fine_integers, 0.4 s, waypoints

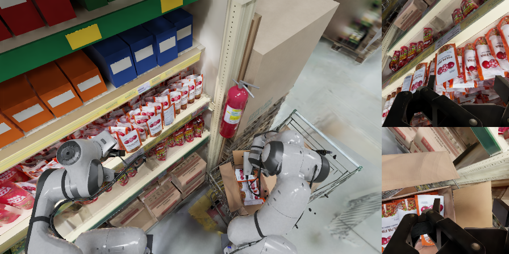R 498 -366 -147, 39 33 -86, 92 -6 39, 80. L 349 330 293, 47 1 -88, 3 100 3, 89. Camera -93 -9 1133, 57 -1 -82, -1 -100 1
49808,-36619,-14720,21049,21175,8097,7984,34930,33046,29312,453,26519,298,8864

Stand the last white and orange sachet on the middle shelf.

47599,-45987,-24456,19163,21151,4508,8053,34930,33043,29313,454,26518,298,8872
